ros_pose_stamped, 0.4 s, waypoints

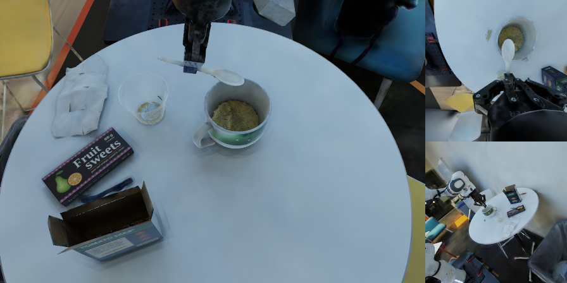R 565 1 159, 0 -16 -99, 100 -4 1, 11. Camera 903 33 541, -46 1 -89, 0 100 0
pose: {position: {x: 0.5646, y: 0.0010, z: 0.1587}, orientation: {x: 0.719, y: 0.690, z: -0.057, w: 0.059}}
gripper: {position: 0.0109}

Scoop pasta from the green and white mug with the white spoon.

pose: {position: {x: 0.5969, y: 0.0380, z: 0.1838}, orientation: {x: 0.672, y: 0.665, z: -0.241, w: 0.218}}
gripper: {position: 0.0000}
